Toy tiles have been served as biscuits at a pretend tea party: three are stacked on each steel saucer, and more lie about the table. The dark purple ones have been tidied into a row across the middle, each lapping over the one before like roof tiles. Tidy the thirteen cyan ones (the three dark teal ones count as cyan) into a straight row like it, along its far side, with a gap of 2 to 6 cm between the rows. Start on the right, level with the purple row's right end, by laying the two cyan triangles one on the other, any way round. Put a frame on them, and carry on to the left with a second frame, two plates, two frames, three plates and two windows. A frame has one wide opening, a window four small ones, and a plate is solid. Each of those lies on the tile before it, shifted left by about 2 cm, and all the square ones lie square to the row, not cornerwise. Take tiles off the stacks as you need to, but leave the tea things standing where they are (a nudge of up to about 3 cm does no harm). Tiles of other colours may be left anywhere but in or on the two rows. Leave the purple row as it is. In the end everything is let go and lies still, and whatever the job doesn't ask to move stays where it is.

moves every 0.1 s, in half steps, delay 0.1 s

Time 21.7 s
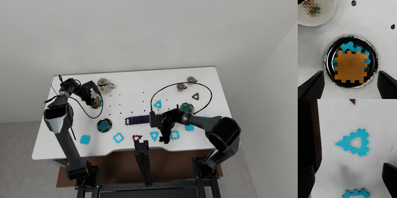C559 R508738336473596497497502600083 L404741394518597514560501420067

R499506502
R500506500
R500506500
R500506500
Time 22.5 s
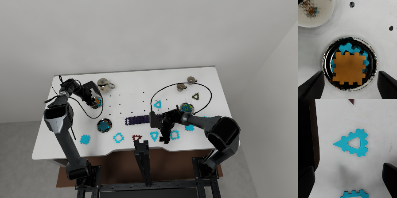C559 R508739336473596498497501600083 L405741394519597514560500420067

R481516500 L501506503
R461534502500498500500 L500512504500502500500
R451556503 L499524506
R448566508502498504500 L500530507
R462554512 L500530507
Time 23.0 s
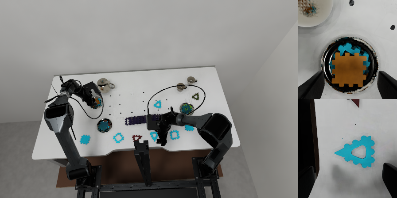C559 R504746335475597496495503600083 L405743394519597514559500419067

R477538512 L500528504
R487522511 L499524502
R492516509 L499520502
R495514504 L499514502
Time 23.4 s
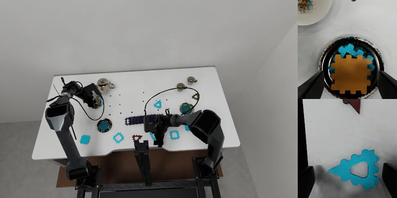C559 R500754336473596497495502600083 L405748395519597514559500419067

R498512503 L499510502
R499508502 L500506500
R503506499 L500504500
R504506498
